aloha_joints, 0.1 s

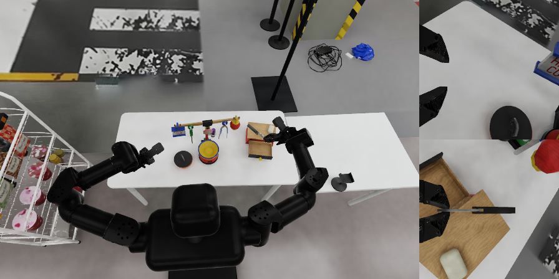R joints -60 -64 69 -64 -43 30 50, 585 -453 160, 44 39 -81, 65 -76 -1, 4. L joints -87 69 -89 -130 85 72 27, 465 273 237, 57 0 -82, -71 -50 -50, 35. Camera -103 -36 1395, 49 -3 -87, -5 -100 1
[-1.524, 1.198, -1.556, -2.268, 1.484, 1.263, 0.477, 0.42, -1.056, -1.109, 1.201, -1.115, -0.744, 0.516, 0.877, 0.05]

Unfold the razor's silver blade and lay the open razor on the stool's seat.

[-1.532, 1.198, -1.565, -2.268, 1.487, 1.259, 0.479, 0.44, -1.079, -1.034, 1.198, -0.949, -0.717, 0.480, 0.916, 0.00]
